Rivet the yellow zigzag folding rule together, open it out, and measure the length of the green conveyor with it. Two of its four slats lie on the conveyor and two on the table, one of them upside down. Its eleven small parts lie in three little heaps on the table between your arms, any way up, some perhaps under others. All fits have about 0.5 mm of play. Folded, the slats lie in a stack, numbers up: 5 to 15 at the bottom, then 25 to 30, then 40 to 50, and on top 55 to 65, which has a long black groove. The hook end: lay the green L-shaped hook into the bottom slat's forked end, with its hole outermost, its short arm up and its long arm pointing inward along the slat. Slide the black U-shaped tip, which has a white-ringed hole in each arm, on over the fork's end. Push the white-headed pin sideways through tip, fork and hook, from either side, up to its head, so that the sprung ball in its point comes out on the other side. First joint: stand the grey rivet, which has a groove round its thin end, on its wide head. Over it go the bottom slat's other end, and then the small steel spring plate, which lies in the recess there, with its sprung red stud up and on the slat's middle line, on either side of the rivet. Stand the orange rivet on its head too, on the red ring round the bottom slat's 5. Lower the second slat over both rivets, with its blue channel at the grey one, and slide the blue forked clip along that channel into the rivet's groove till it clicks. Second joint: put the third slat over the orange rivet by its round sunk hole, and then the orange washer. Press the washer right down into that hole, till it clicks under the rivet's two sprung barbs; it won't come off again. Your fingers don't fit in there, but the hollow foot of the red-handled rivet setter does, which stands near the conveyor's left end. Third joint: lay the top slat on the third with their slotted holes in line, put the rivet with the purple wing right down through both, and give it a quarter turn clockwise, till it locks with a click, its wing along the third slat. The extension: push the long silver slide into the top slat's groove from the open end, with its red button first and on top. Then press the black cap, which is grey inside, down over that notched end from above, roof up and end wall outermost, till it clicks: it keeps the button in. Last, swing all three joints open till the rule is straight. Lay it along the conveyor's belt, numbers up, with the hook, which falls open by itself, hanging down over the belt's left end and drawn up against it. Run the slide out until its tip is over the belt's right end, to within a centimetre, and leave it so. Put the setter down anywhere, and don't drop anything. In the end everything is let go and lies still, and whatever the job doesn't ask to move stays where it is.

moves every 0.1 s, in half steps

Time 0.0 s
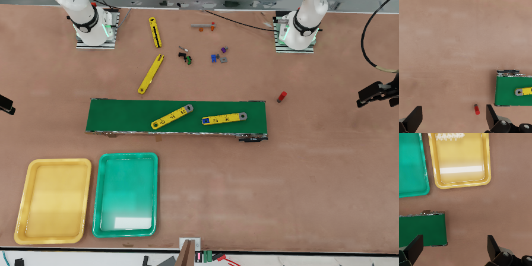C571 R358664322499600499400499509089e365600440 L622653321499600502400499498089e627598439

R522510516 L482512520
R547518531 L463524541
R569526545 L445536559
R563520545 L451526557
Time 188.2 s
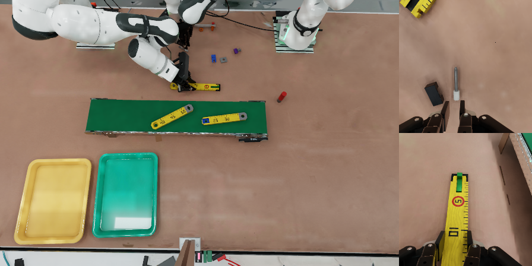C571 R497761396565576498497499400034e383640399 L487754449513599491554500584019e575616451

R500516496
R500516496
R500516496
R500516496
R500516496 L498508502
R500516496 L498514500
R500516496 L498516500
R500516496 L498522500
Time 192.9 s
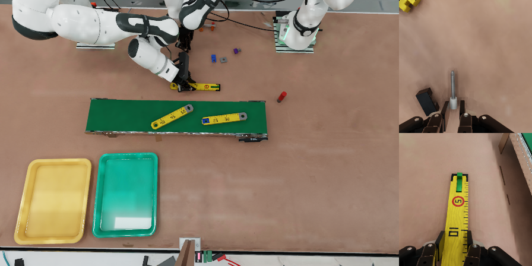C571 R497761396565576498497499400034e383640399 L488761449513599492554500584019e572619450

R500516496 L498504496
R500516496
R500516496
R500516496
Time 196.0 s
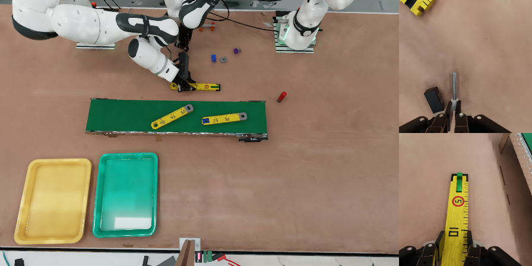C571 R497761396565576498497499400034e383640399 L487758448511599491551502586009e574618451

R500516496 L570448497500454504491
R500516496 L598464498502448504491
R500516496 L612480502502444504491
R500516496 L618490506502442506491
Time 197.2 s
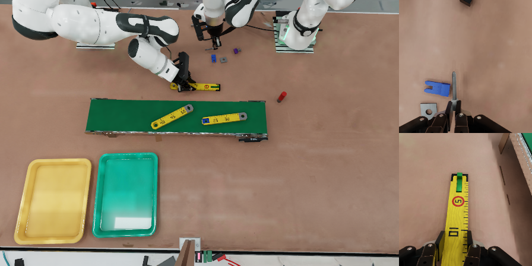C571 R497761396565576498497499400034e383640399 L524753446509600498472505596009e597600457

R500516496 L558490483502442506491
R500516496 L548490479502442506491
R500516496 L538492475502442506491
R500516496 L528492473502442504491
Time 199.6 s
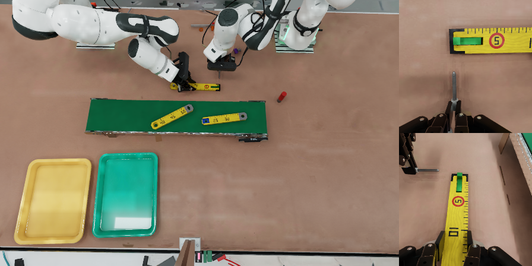C571 R497761396565576498497499400034e383640399 L528758419501600507400501505009e595603449

R500516496 L488524478
R500516496 L488522480
R500516496 L488522484
R500516496 L488520488
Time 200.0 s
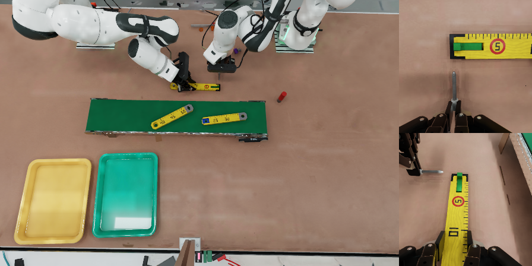C571 R497761396565576498497499400034e383640399 L528759417501600507400501504009e594603448

R500516496 L488518490
R500516496 L488518492
R500516496 L490518492
R500516496 L490516494
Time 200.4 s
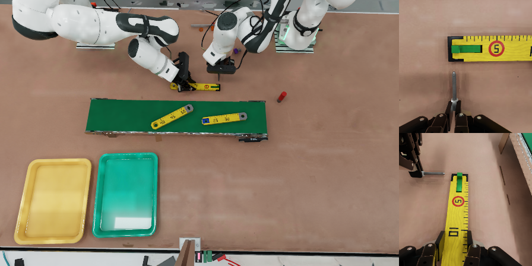C571 R497761396565576498497499400034e383640399 L528760416501600507400501504009e594604447

R500516496 L492512498
R500516496 L494508500
R500516496 L496500504
R500516496 L498496506
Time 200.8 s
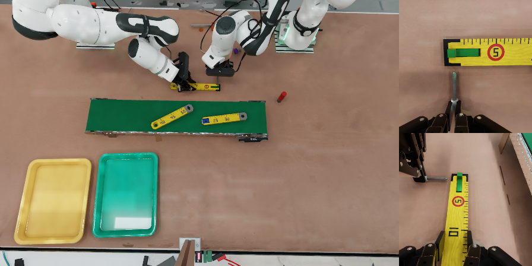C571 R497761396565576498497499400034e383640399 L527762415501600509400501504009e592606445

R500516496 L500494506
R500516496 L502494504
R500516496 L502494502
R500516496 L504494500
R500516496 L504494500
R500516496 L504494500
R500516496 L504494502
R500516496 L502494502
R500516496 L502494502
R500516496 L502494502
R500516496 L504494502
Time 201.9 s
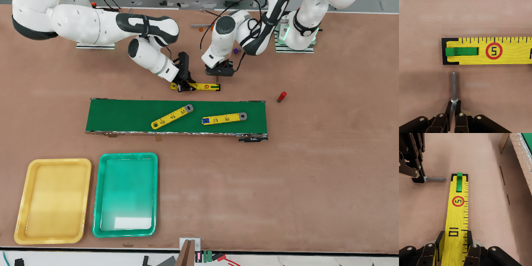C571 R497761396565576498497499400034e383640399 L526761416501600509400500504009e592606445

R500516496 L504496502
R500516496 L506498502
R500516496 L506500504
R500516496 L506500504
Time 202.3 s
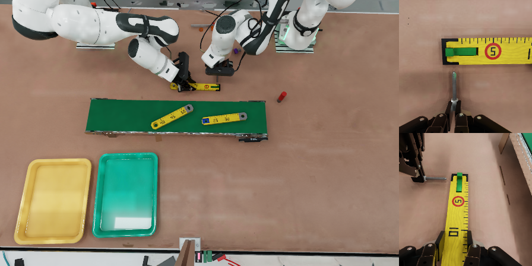C571 R497761396565576498497499400034e383640399 L526761416501600509400500504009e592605446

R500516496 L506500504
R500516496
R500516496
R500516496
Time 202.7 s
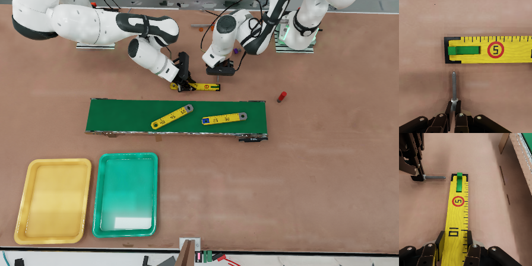C571 R497761396565576498497499400034e383640399 L527761416501600509400501504009e592605446

R500516496
R500516496
R500516496 L498502494
R500516496 L498504488
R500516496 L498506488
R500516496 L498506486
R500516496 L498506484
R500516496 L498506484
R500516496 L498506484
R500516496 L496506486
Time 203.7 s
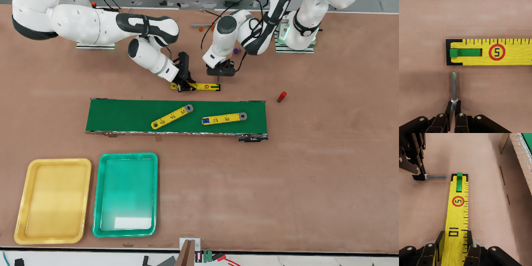C571 R497761396565576498497499400034e383640399 L527761415501600509400500503009e593605446

R500516496 L496506488
R500516496 L496506488
R500516496 L496506488
R500516496 L496506488
R500516496 L494506490
R500516496 L494506492
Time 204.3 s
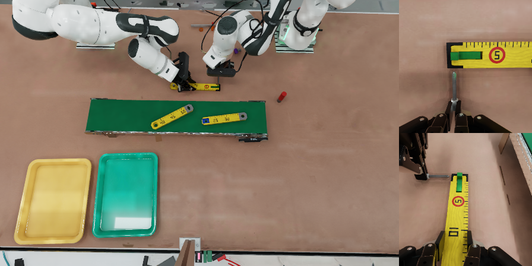C571 R497761396565576498497499400034e383640399 L527761414500600508400500504009e593605445

R500516496 L494508496
R500516496 L496508498
R500516496 L498510500
R500516496 L498510500
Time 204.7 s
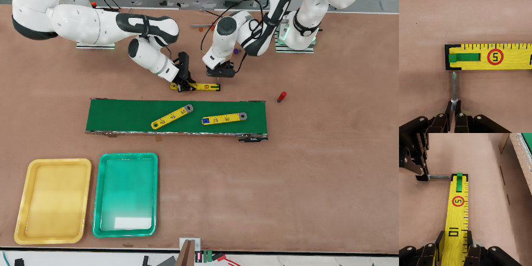C571 R497761396565576498497499400034e383640399 L527761414501600508400500504009e592605445

R500516496 L498506500
R500516496
R500516496
R500516496
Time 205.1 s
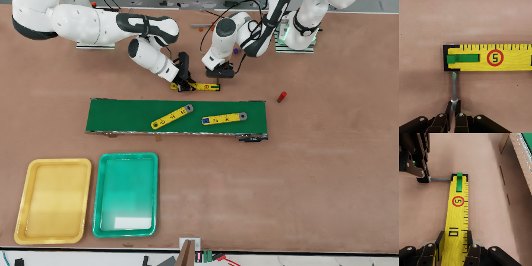C571 R497761396565576498497499400034e383640399 L527762414501600509400501504009e591606444

R500516496
R500516496
R500516496 L502500502
R500516496
R500516496
R500516496
R500516496
R500516496
R500516496
R500516496
R500516496
R500516496
R500516496
R500516496
R500516496
R500516496
R500516496
R500516496
R500516496
R500516496 L504500500
R500516496 L504500500
R500516496 L504500500
R500516496 L504500500
R500516496
R500516496
R500516496
R500516496
R500516496
R500516496
R500516496 L504500500
R500516496 L504500502
R500516496 L504500502
R500516496 L504500500
R500516496 L504500500
R500516496 L504500502
R500516496 L504500502
R500516496 L504500502
R500516496 L504500500
R500516496 L504500500
R500516496 L504500502
R500516496 L506500502
R500516496 L506500502
R500516496 L506500502
R500516496 L506500502
R500516496 L506500502
R500516496 L506500502
R500516496 L506500502
R500516496 L506500502
R500516496 L506500502
R500516496 L506500502
R500516496 L506500502
R500516496 L506500502
R500516496 L506500502
R500516496 L506500502
R500516496 L506500502
R500516496 L506500502
R500516496 L506500502
R500516496 L506500502
R500516496 L506500502
R500516496 L506500496
R500516496 L506500490
R500516496 L506500484
R500516496 L504500484
R500516496 L504500486
R500516496 L502500490
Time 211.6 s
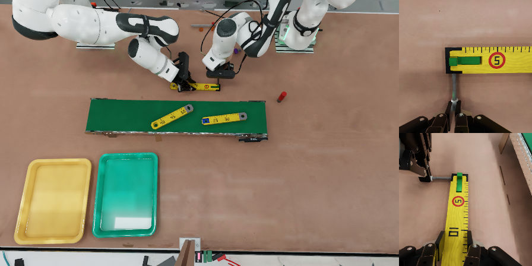C571 R497761396565576498497499400034e383640399 L527762413501600508400501504009e591606444

R500516496 L502500492
R500516496 L500500492
R500516496 L500500492
R500516496 L500500492
R500516496 L500500492
R500516498 L500500488
R500516502 L500500482
R500516504 L500500478
R500516506 L497500472
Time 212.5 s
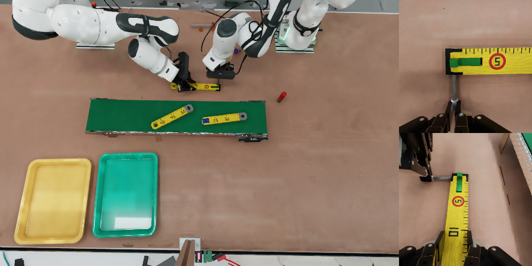C571 R497761396565576498497499400034e383640399 L527762412501600508400500505009e592606444

R500516506 L497500468
R500516508 L497500464
R500516510 L495500460502500500491
R500516512 L493498456
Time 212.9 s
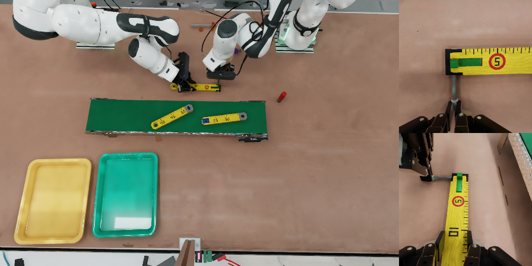C571 R497761395565576497497498400034e383640399 L528762411501600508400500506009e592606444

R498516514 L493498454
R498516518 L491498452
R500516520 L491500450
R500516524e504506498 L491500448
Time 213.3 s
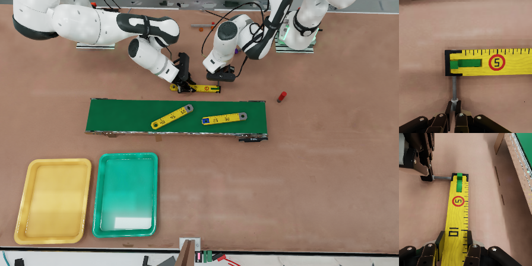C571 R497760394565576496496498400034e383640399 L528762409501600508400500507009e592606443

R500516526e506506498 L491500450
R501516528 L493500450
R499516530504496500490 L491500454
R499516530504494500490 L491498454
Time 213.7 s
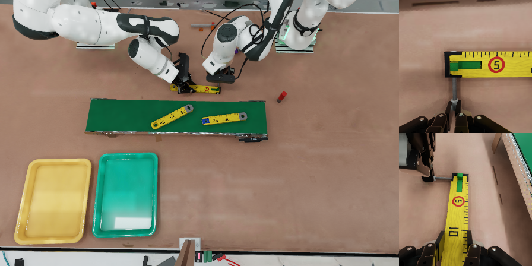C571 R497761394565576495495498400034e383640399 L528762408501600509400500507009e591607443

R499516532504494500490 L491498458
R499516532504494500490 L491498458
R499516532504494500490 L491498458
R499516532504494500490 L491498458
R499516532504494500490 L491498460
R499516532504494500490 L493498460
R499516532504494500490 L493498460
R499516532504494500490 L493498460
R499516532504494500490 L493498460
R499516532504494500490 L491498460
R499516534504494500490 L493500456500500500491
R499516536504494500490 L495502454502502500491
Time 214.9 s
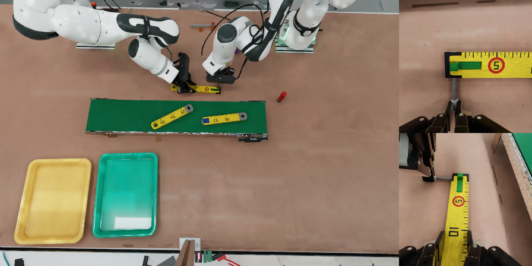C571 R497761393565576495494498400034e383640399 L528762407501600509400500508009e591607442

R499516538504494500490 L495502454
R499516538504494500490 L493502456
R497516536504496500490 L491502468
R495516532504496500490 L492502474
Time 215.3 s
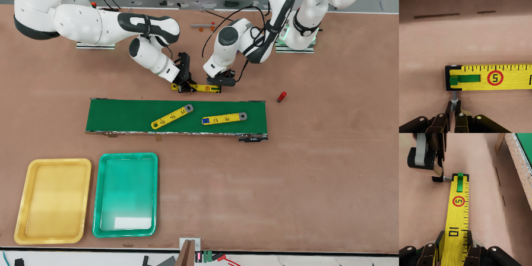C571 R498761395565576495495498400034e384640399 L528762404501600509400500508009e591607441

R495516532504496500490 L492502478
R495516532506496500490 L492502478
R495516532506496500490 L492502480
R495516532504496500490 L492502480
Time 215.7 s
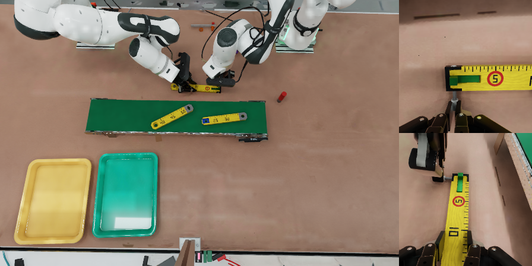C571 R498761395565576495495498400034e384640399 L528762404502599510400501508009e591607441

R495516532504496500490 L492502480
R495516532504496500490 L492502480
R495516532504496500490 L492502480
R495516532504496500490 L492502482
R495516532504496500490 L492502482
R495516532504496500490 L492502482
R495516532504496500490 L492502482
R495516532504496500490 L492502482
R495516534504496500490 L494502480
R495516536504496500490 L496502478
R495516538504496500490 L496502478
R495516540504494500490 L496502480
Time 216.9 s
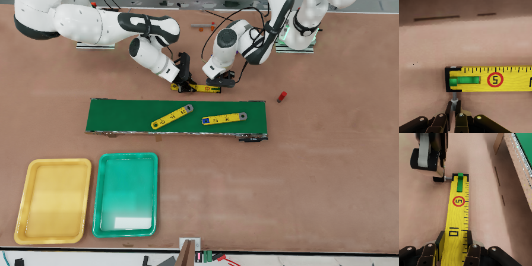C571 R498761394565576495495498400034e384640399 L528762403502599510400501508009e591608441

R495516540504494500490 L496502480
R495516540504494500490 L496502480
R495516540504494500490 L496502480
R495516540504494500490 L496502480
R495516540504494500490 L496502480
R495516540504494500490 L496502480
R495516540504494500490 L496502480
R495516540504494500490 L496502480
R495516542504494500490 L496500480498496502491
R495516546506494500490 L496496478
R495516546506494500490 L496500478498494502491
R495516546506494500490 L496504478498492502491
R495516546506494500490 L496506478498496502491
R495516546506494500490 L496508478498498502491
R495516546506494500490 L496506478498502502491
R495516546506494500490 L496504478498504502491
R495516546506494500490 L496502478
R495516546506494500490 L496500478498500502491
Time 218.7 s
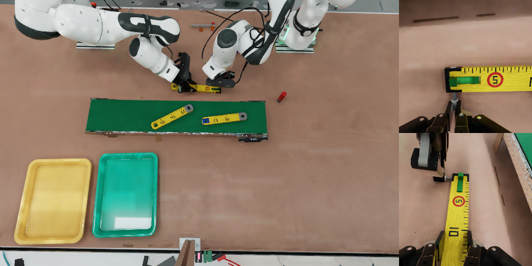C571 R498761394565576495494498400034e384640399 L528762403502599510400501509009e591608441

R495516546504494500490 L496500478
R495516546504494500490e506500502 L496502480498496502491
R495516546506494500490e506500502 L496502480
R495516546506494500490 L496502480
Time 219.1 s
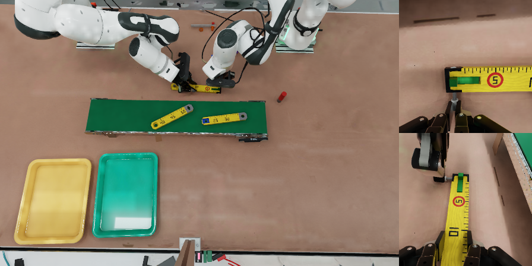C571 R498761394565576494494497400034e385639399 L528762403502599510400501509009e591608440

R495516546506494500490 L496502480
R493516546506492500490 L496502480
R493516546506492500490 L494502482
R493516546506492500490 L494502482
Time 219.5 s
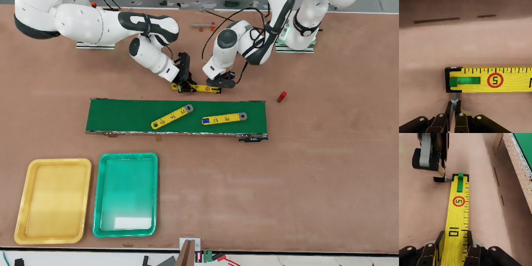C571 R498761394565576494494497400034e385639399 L528762403502599510400501509009e591608440

R493516546506492500490 L494502482
R493516546506492500490 L494502482
R493516546506492500490 L494502482
R493516546506492500490 L494502482
R493516548506492500490 L496500480
R493516550506492500490 L496496478
R493516550506492500490 L496500478498494502491
R493516550506492500490 L496504478498492502491
R493516550506492500490 L496506478498496502491
R493516550506492500490 L496508478498498502491
R493516550506492500490e506500502 L496506478498502502491
R493516550506492500490e506498502 L496504478498504502491
R493516550506492502490 L496502480
R493516550506492502490 L496500480498500502491
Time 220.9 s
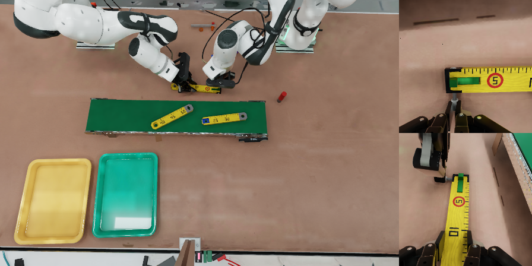C571 R498760394566575494494497400034e385639400 L528762402502599510401501510009e591608440

R493516550506492502490 L496500480498498500491
R493516550506492502490 L496502480498496500491
R493516550506492502490 L496502480
R493516550506492502490 L496502480
R493516550506492502490 L496502480
R493516550506492502490 L496502480
R493516550506492502490 L496502480
R493516550506492502490 L496502480
R493516550506492500490 L496502482
R493516550506492500490 L496502482
R493516550506492500490 L496502482
R493516550506492500490 L496502482
R493518552508492500490 L494502478
R493518552510492500490 L494502474
R493520554512492500490 L493502470
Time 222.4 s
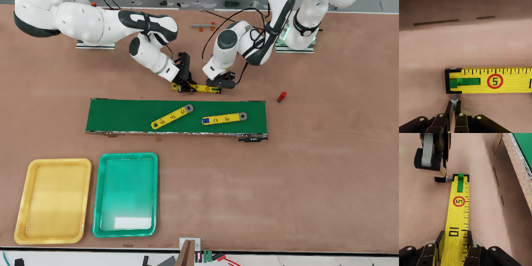C571 R498760394565575494493497400034e386638400 L528762402502599510401501510009e591608440

R493520554512492500490 L491502466496496502491
R493520554512492500490 L491504464496496502491
R493520554512490500490 L491504464
R493520554512490500490 L491504464
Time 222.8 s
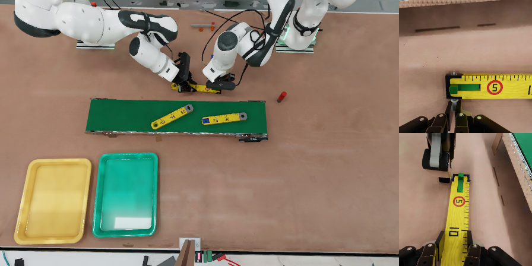C571 R498761395565575494493498400034e386638400 L528762400501600510400501509009e591608439

R493520554512490500490 L491504468
R493520552512492500490 L492504474
R493520552512492500490 L491504472
R493520552512492500490e498502498 L491504472
R493520552512492500490e498502498 L491504472
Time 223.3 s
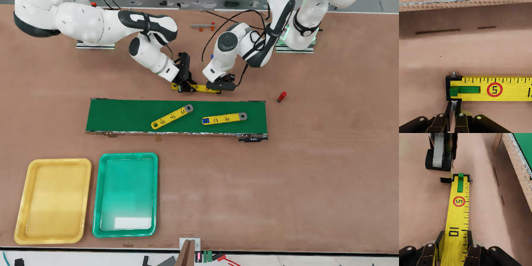C571 R498761395566575494493498400035e386638400 L528762399501600510400501509009e591608439

R493520554510490502490 L491504472
R493520554510490502490 L492504474
R493520554510490502490 L492504474
R493520554510490502490 L492504474
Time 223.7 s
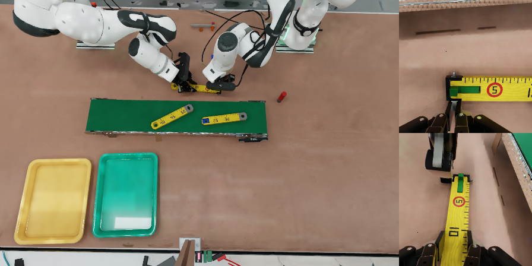C571 R498761395566575494493498400035e386638400 L528762399501600510400501509009e591608439

R493520554510490502490 L492504474
R493520554510490502490 L492504474
R493520554510490502490 L492504474
R493520554510490502490 L492504474
R493520554510490502490 L494502480
R493520554510490502490 L496500486
R493520554510490502490 L496500490
R493520554510490502490 L498498496
R493520554510490502490 L500498502
R493520554510490502490 L500498502
R493520554510490502490 L500498502
R493520554510490502490 L500498502496500500514
R493520554510490502490 L500498502496500500511
R493520554510490502490 L500498502496500500511
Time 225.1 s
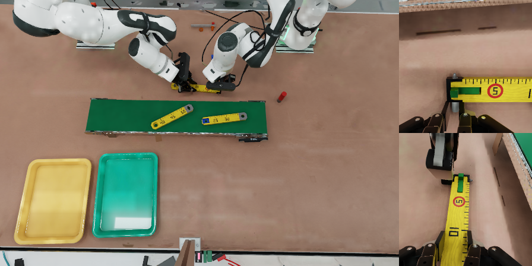C571 R498761395566575494493498400035e386638400 L528762399502600510400501509019e591608439

R493520552510492502490 L498496502
R493520552510492502490 L494494502
R493520552510492502490 L496494502
R493520552510492502490 L496494502
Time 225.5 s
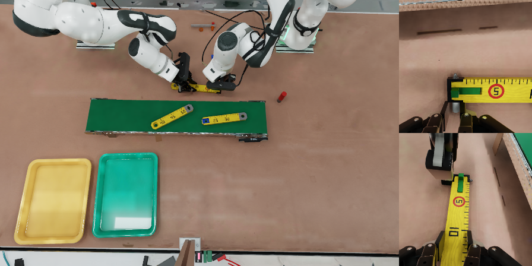C571 R498761395566575494493498400035e386638400 L528762399502600509400501509020e591608439

R493520552510492502490 L496494502
R493520552510492502490 L496494502
R493520552510492502490 L496494500
R493520550510492502490 L498494500
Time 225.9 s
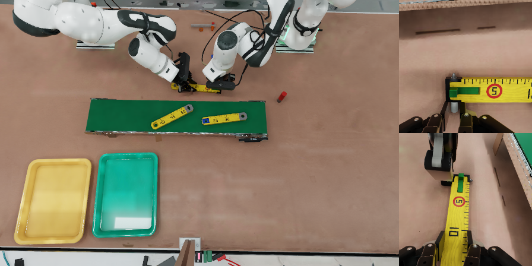C571 R498761395566575494494498400035e386638400 L528762399501600508400501509020e591608440

R493520550510492502490 L500496500
R493520550510492502490 L502496500
R493520550510492502490
R493520550510492502490
R493520550510492502490
R493520550510492502490
R493520550510492502490
R493520550510492502490
R493520550510492502490 L502486500
R493520550510492502490 L502470498
R493520550510492502490 L502458496
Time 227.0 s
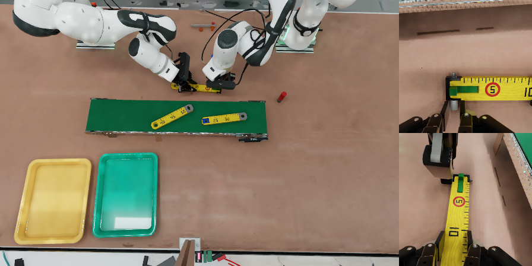C571 R498761395566575495494498400035e386638400 L527760399501600508400500509020e592607440

R493520550510492502490 L502454496
R493520548510492502490 L502462502
R493514538508490502490 L502470508
R495508530506488502490 L504476510
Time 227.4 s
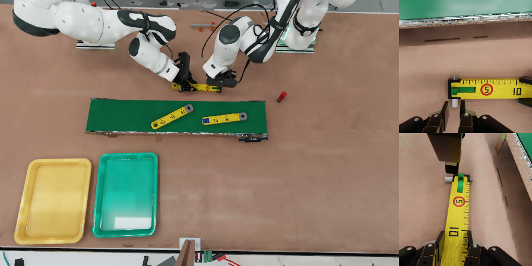C571 R498761396566575496495499400035e386637401 L527753397500600507400499508020e596604443

R496504522504488502490 L504484512
R496502514502488502490 L506488510
R498500510502490502490 L506496510
R498498508502492500490 L506502510
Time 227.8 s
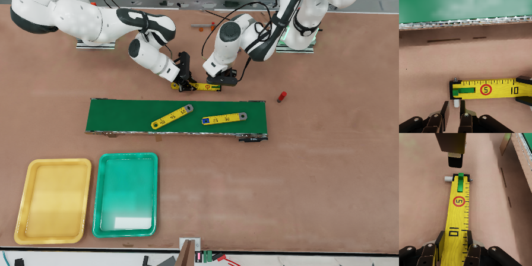C571 R498760397565576499498500400035e385636401 L527750397500600507400499508020e597603444

R500500508500494500490 L504504512
R500500506 L504506512
R500500506 L502504510
R502500506 L500504508
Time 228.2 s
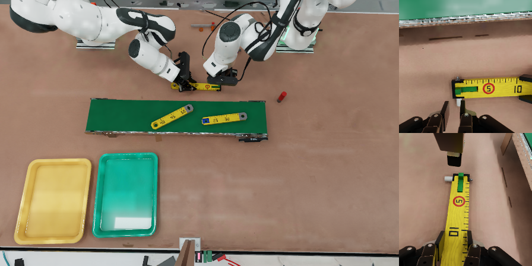C571 R498760397565576499499500400035e385635402 L528750398501600508400501509020e597603444

R502500506 L498502506
R500500508 L496502504
R500498508
R500498506
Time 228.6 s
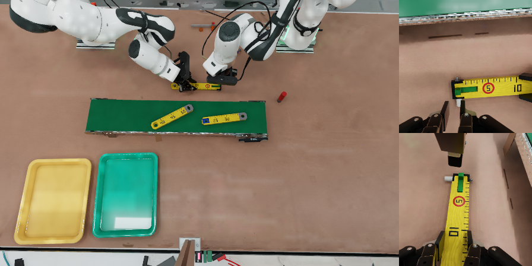C571 R498761397565576500501499400035e385635402 L528750399501600508400501509020e597603444

R500498506
hold
hold
hold
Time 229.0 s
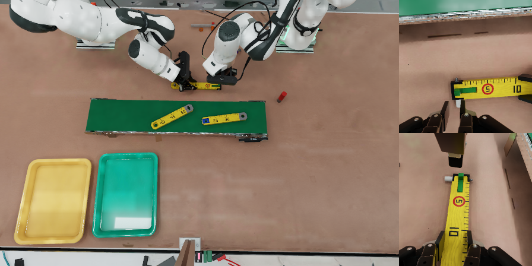C571 R498761398565576500501500400035e385635402 L528750399501600508400501509020e597603444

hold
hold
hold
R500498498500500500515
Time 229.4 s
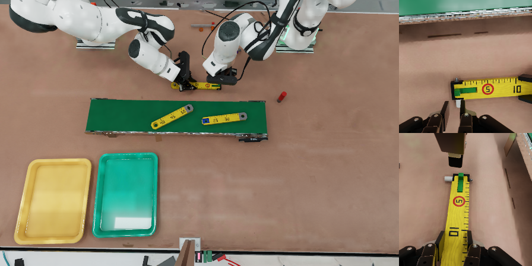C571 R498761398565576500501500400035e385635402 L528750399501600508400501509020e597603444

R500498498500500500515
R500498498500500500515
R500498496500500500509
R502496494
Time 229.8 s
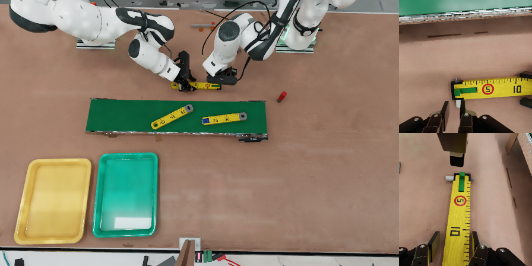C571 R498761398565576501501500400049e385635402 L528750399501600508400501509020e597603444

R502496494
R502498494
R502498496
hold
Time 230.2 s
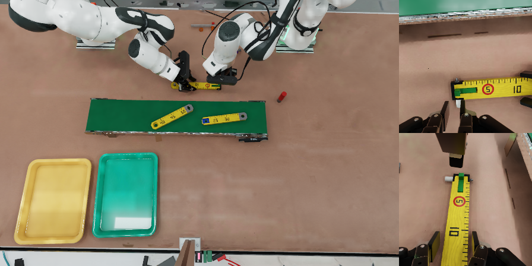C571 R498760398565576500501500400049e385634402 L528750399501600508400501509020e598603444

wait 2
R494492498 L510474490498504502500
R486482498 L520448482498508502500
R478472498 L532422475498512502500
R478474502 L530422481500512502500
R472470507 L544420475500518502500
